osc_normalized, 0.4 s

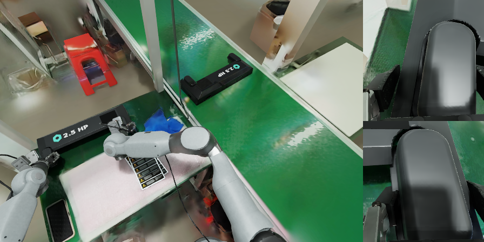R 765 -68 26, 66 -30 -69, -23 -95 20, 68. L 783 339 28, 68 2 -73, 16 -98 12, 74. Camera 132 -33 939, 46 -28 -84, -52 -85 0

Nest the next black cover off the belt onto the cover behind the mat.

[-0.073, 0.030, 0.093, -0.007, -0.009, -0.011, -1.00, -0.078, -0.008, 0.093, -0.002, -0.001, -0.009, -0.99]
